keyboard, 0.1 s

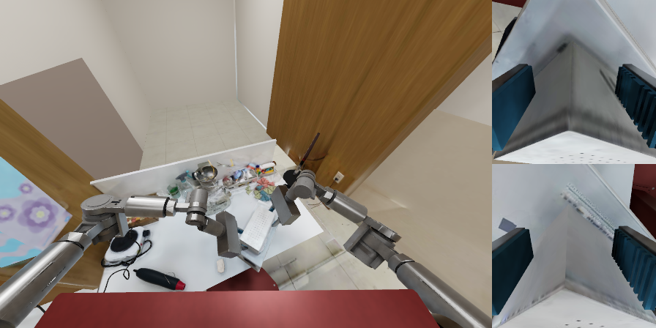R 138 652 295, -28 96 -6, 21 0 -98, 57. L -4 661 201, 46 88 9, -21 1 98, 58. Base. Camera 854, 1 70 72, 100 -1 0

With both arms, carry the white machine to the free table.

R> x2 L> x2 B -2 1 0.6
